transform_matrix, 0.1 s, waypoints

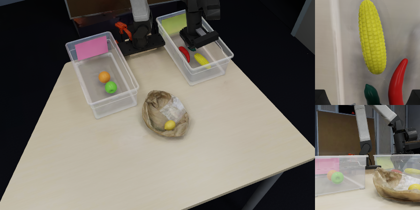R 51 206 28, 7 14 -99, 8 -99 -13, 39. Camera 887 -258 880, -55 21 -81, 35 94 0
matrix: 0.994 0.078 0.074 0.051 0.068 -0.988 0.136 0.206 0.084 -0.130 -0.988 0.028; gripper: 0.039

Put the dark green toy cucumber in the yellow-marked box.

matrix: 0.994 0.081 0.074 0.048 0.070 -0.988 0.136 0.202 0.084 -0.130 -0.988 0.087; gripper: 0.042
